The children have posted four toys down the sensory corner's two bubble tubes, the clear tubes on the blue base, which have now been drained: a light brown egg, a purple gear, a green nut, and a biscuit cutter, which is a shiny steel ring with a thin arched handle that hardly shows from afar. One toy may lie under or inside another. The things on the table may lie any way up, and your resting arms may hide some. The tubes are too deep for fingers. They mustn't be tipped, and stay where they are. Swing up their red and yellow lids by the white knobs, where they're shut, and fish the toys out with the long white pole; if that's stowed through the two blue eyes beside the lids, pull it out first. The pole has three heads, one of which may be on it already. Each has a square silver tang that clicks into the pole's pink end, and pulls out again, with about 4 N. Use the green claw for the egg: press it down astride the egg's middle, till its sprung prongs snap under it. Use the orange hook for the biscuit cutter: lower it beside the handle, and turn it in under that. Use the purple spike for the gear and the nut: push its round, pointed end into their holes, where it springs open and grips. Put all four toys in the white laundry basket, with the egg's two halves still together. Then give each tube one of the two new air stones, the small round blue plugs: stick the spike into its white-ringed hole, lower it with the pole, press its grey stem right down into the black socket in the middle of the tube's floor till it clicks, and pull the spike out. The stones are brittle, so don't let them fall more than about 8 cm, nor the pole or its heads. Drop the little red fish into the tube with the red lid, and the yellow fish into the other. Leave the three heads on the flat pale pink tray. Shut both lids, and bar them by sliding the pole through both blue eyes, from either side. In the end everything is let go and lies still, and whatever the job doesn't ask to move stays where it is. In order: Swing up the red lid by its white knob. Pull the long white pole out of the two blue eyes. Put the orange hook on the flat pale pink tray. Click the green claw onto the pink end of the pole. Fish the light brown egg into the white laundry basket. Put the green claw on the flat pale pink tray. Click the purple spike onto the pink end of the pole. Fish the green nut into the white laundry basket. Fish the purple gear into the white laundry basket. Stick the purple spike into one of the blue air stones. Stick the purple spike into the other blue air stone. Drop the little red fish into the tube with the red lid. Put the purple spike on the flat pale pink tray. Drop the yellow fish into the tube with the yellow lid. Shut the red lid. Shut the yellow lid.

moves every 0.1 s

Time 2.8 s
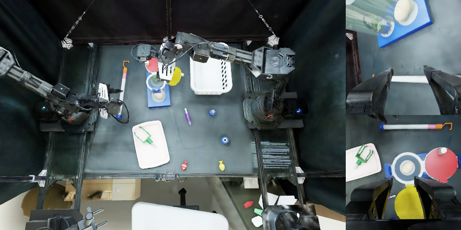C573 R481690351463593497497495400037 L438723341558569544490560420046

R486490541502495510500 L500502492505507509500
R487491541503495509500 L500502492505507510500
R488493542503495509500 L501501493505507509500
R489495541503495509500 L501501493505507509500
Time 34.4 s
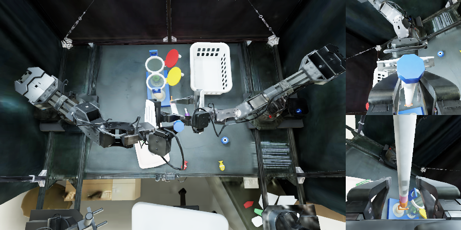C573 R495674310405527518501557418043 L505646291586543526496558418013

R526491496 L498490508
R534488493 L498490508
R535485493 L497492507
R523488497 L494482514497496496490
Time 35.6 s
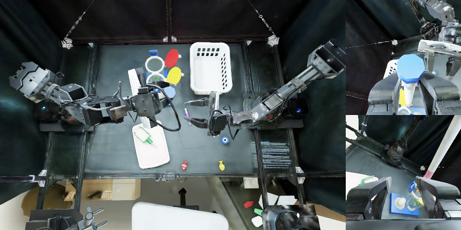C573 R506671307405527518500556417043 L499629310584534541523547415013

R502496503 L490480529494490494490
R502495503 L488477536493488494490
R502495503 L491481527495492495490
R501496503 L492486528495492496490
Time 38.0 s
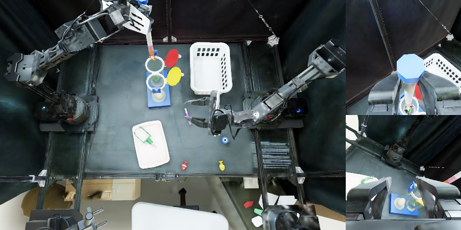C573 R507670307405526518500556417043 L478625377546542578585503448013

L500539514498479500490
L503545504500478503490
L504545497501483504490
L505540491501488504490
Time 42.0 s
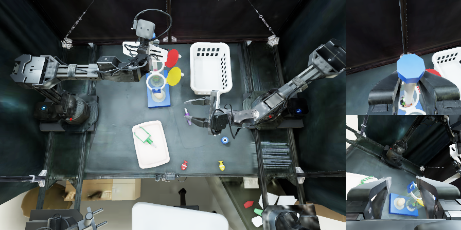C573 R507670307405526518500556417043 L479663374518544588598504478013

L499510501
L499505501
hold
L500500502501506500490
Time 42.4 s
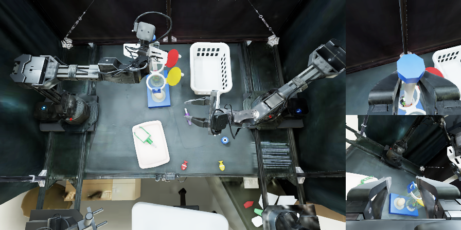C573 R507670307405526518500556417043 L478665374519544588597504477013

L500501503501512500490
L501501503500515500490
L501502504500516500490
L501503504500515500490
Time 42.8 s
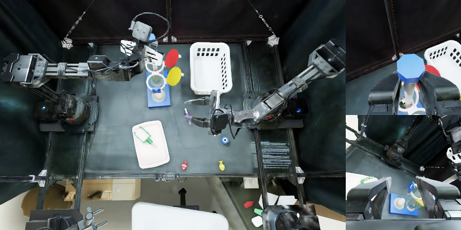C573 R507670307405526518500556417043 L479664374535543583591503460013

L501502504500515500490
L502502503499516501490
L502503504499516501490
L502503504499516501490
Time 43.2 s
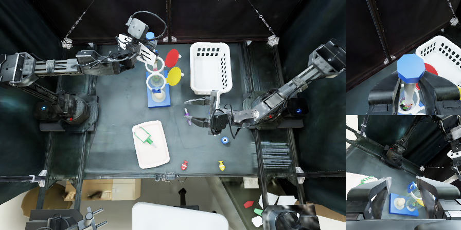C573 R507670307405526518500556417043 L479664375549543576583503444013

L502503503500516501490
L502503503500515500490
L502504503499514500490
L502504503498513500490
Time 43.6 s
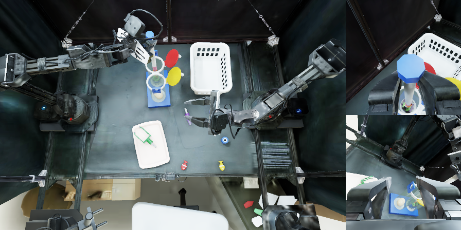C573 R507670307405526518500556417043 L480664376563543565570504429013

L503503503498512500490
L503503503498510500490
L503503503498509500490
L502503502499508500490
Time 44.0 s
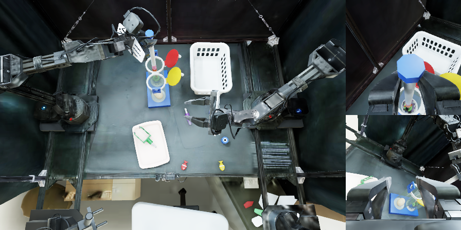C573 R507670307405526518500556417043 L480664377571543556560505420013

L502503502498507499490
L502503502498507499490
L502502502498508499490
L501502502498505499490
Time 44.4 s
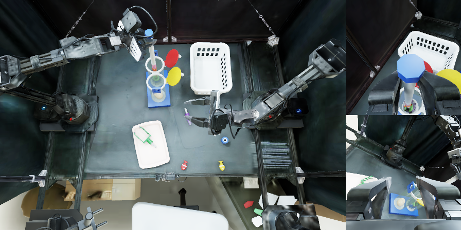C573 R507670307405526518500556417043 L480664377576543548551505414013

L501502502
L502503501
L503503501
L503502502
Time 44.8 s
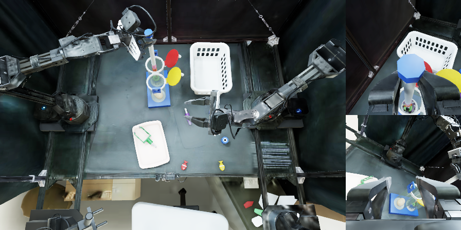C573 R507670307405526518500556417043 L479664377577543547550504414013

L503502501
L503501502
L503502501
L503502501
L503502501
L503502501
L503502501
L503503501
L503502501
L502502502
L503502501
L506498502
L509494502
L509489502
L508485501
L507483501
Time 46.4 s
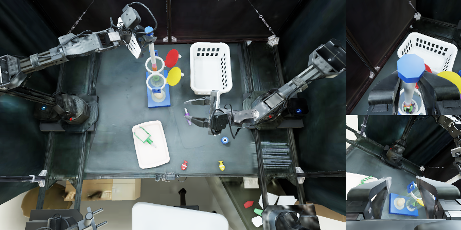C573 R507670307405526518500556417043 L480662377577544547551504414013

L506483501
L507480499
L507477498
L508473497
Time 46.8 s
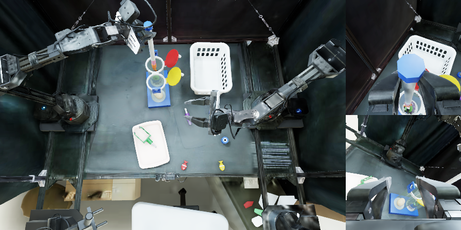C573 R507670307405526518500556417043 L480655378576544548551504414013

L509469496
L508461497
L507456497
L506454498
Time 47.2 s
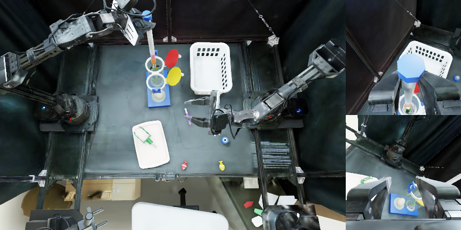C573 R507670307405526518500556417043 L480641377576544548551504414013

L507454497
L507454498
L507454497
L505454498
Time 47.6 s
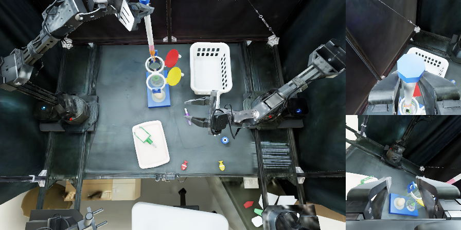C573 R507670307405526518500556417043 L480625377576544548552504415013

L504454498
L504470498
L504488498
L506498498
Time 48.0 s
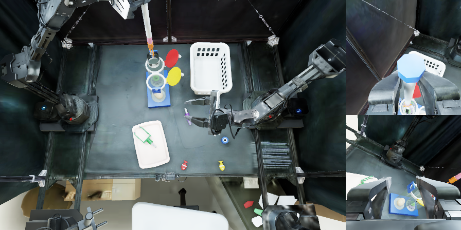C573 R507670307405526518500556417043 L480616377576544548552503414013

L506499498
L506499499
L507500499
L506499499
L507500499
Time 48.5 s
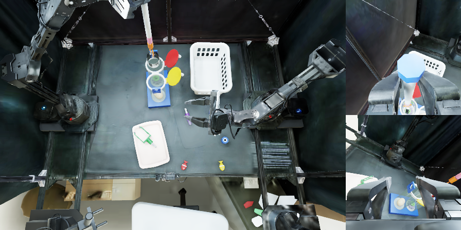C573 R507670307405526518500556417043 L480615377576544548552503414013

L507500499
L505500500
L504499500
L504500500
L504499499
L504500499
L504500499
L503500500
L504500499
L504501500
L503500500
L503500500
L491485496502499496490
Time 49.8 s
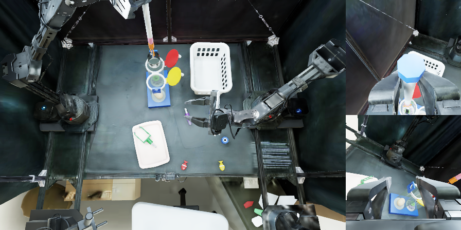C573 R507670308405526518500556417043 L481615377577544547551503414013

L478470492503497493490
L472458488505496488490
L470452485507495485490
L485457488508495483490
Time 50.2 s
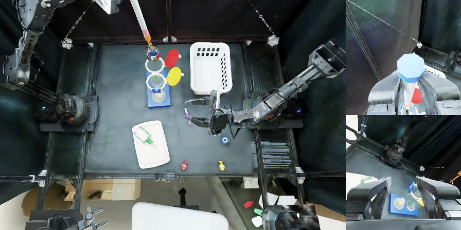C573 R507670308405526518500556417043 L472604374578532554556502417013

L500466493509494483490
L523485501508495486490
L537499506507496489490
L538506508506497493490
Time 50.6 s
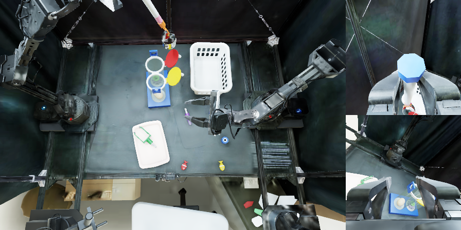C573 R507670308405526518500556417043 L476594373578509562562498422013

L541514510505498496490
L543517511504498496490
L536516510503498497490
L535519510502498498490
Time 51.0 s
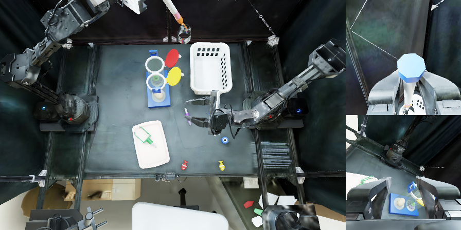C573 R507670308405526518500556417043 L488597376577501564564497423013

L536522512501498498490
L531521512
L530524513500497501490
L530526513499497501490
